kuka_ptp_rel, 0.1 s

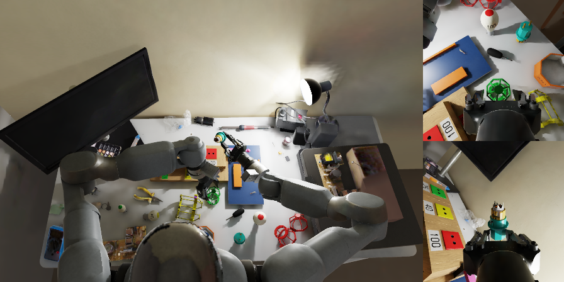R joints -8 34 -77 95 18 11 31, 571 -123 155, 81 58 -14, 48 -49 72, 34. L joints -2 -67 63 -91 -11 32 65, 350 -81 78, -20 -28 -94, -82 58 0, 68. Camera -20 -39 1305, 44 -3 -90, -2 -100 2

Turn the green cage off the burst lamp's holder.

R: GRIP(0.0)
L: PTP_REL {A1 0.03, A2 0.06, A3 -0.06, A4 -0.02, A5 -0.05, A6 -0.14, A7 -0.05}
L: GRIP(72.9)
